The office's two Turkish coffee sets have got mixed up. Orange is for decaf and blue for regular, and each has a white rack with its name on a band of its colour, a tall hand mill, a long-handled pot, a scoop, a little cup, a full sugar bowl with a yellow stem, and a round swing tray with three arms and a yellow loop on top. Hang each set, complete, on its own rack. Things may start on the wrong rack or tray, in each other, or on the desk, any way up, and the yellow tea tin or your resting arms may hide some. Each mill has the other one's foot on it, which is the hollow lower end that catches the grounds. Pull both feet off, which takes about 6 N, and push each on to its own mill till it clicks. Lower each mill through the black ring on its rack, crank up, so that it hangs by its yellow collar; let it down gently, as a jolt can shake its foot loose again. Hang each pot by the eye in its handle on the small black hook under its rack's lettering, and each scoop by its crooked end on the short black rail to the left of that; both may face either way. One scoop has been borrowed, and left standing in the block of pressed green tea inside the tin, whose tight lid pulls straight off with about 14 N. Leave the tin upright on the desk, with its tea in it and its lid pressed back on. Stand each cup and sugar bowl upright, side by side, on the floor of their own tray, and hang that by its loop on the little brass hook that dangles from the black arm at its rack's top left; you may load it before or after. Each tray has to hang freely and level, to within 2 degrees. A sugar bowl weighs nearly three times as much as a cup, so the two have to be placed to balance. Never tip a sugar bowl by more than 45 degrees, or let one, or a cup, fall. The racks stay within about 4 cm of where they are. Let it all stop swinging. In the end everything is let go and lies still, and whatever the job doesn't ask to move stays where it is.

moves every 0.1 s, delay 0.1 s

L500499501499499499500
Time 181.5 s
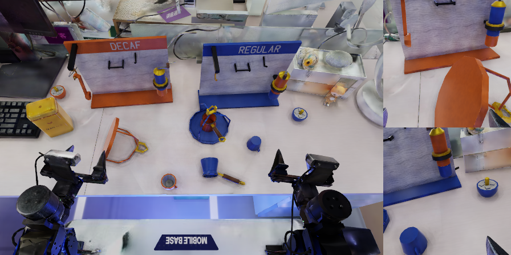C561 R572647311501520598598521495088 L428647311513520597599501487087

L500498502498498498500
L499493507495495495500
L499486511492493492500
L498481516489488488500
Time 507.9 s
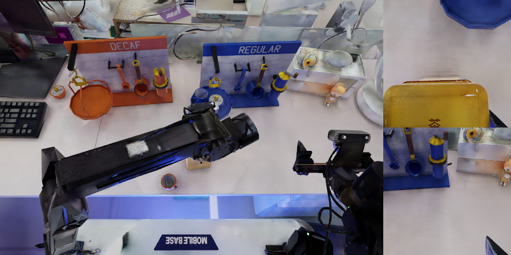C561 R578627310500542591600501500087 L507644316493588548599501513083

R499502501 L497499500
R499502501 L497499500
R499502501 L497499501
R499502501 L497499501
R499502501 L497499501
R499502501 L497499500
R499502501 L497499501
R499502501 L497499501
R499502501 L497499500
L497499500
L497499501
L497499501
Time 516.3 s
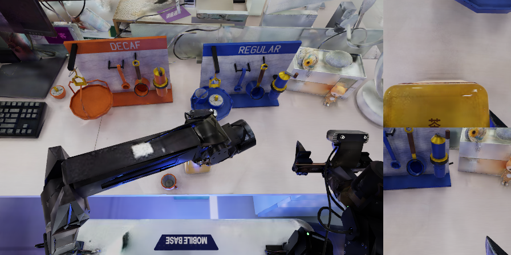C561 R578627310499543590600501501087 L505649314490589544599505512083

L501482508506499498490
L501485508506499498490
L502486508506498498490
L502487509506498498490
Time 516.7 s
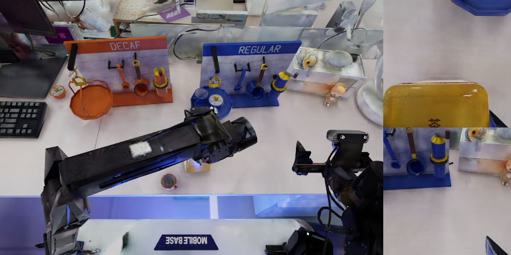C561 R578627310499543590600501501087 L505647314490589544599505512083

L502487509506498498490
L501489508506499498490
L501489508506499498490
L501489508506498498490
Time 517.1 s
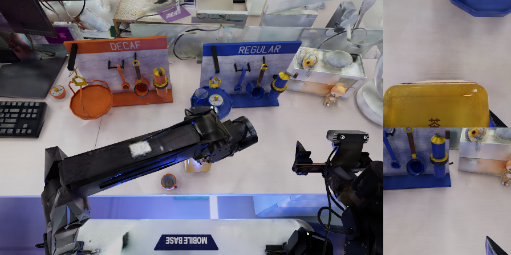C561 R578627310499543590600501501087 L505647314491589544599505512083

L502488509507498498490
L502488509507498498490
L502488509507499498490
L502488509507499498490
L502488509507498498490
L501488509507498498490
L501488509507498498490
L501488509507498498490
L501488509507498498490
L501488509507499498490
L501488509507499498490
L501487509507498498490
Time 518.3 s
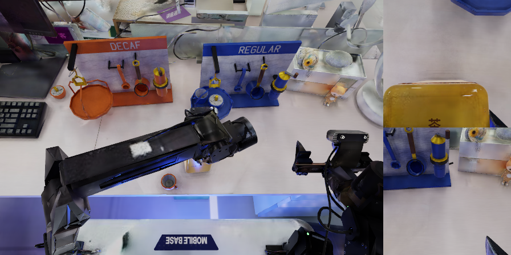C561 R578627310499543590600501501087 L505648314490590543599505512083

L502486509507498498490
L502486509507498498490
L502486509507498498490
L501487509507498498490
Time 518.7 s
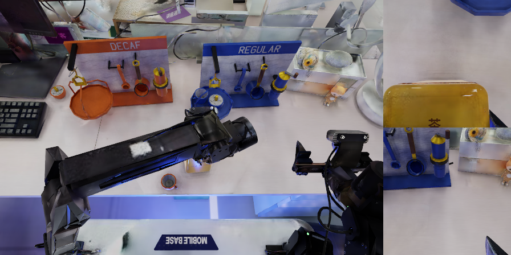C561 R578627310499543590600501501087 L505647314491590544599505512083

L501488509507499498490
L501488509507499498490
L501488509507498498490
L502487509507498498490
L501487509507498498490
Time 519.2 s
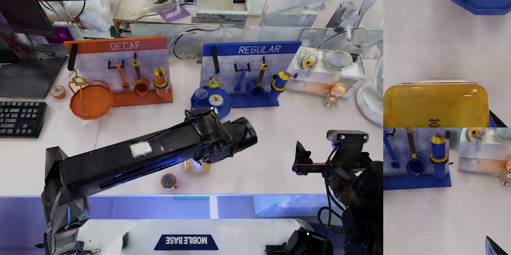C561 R578627310499543590600501501087 L505647314490590543599505512083

L501487509508498497490
L502488509509498497490
L502490509510498497490
L502490510512498496490
L502491510512498496490
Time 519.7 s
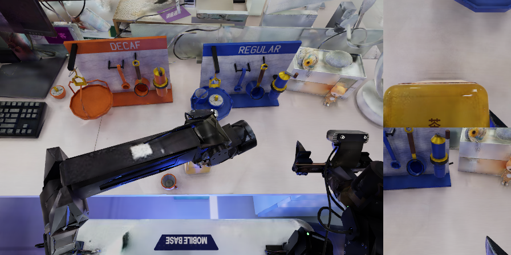C561 R578627310499543590600501501087 L505649313491589545599505511083

L503491511511498496490
L503489511510497496490
L502488511508497496490
L501488510507498497490
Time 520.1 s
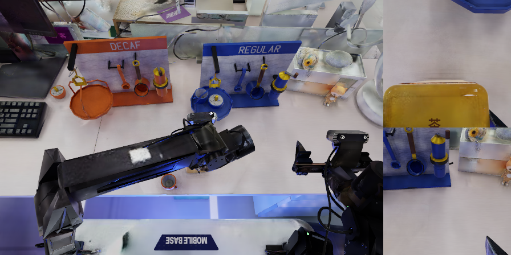C561 R578627310499543590600501501087 L506651314492587548599503511083

L501487509507498497490
L502487509507498498490
L502487509507498498490
L501487510507498498490
